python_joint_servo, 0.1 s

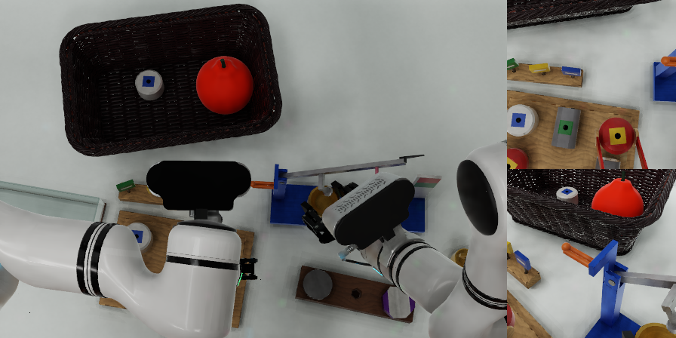R joints 97 108 -45 105 169 64 171, 338 -52 77, 54 38 -75, 58 -81 0, 43. L joints -59 -103 -43 -114 -50 101 83, 237 84 137, 17 0 -99, 0 -100 0, 43. Camera 93 41 1025, 29 0 -96, 1 -100 0
right.servo_j([1.701, 1.892, -0.787, 1.834, 2.941, 1.113, 2.987])
right.gripper.move(0.043)
left.servo_j([-1.031, -1.794, -0.750, -1.991, -0.869, 1.765, 1.457])
left.gripper.move(0.043)

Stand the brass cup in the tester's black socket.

right.servo_j([1.691, 1.883, -0.779, 1.832, 2.941, 1.108, 2.977])
right.gripper.move(0.000)
left.servo_j([-1.030, -1.791, -0.750, -1.998, -0.869, 1.768, 1.454])
left.gripper.move(0.034)
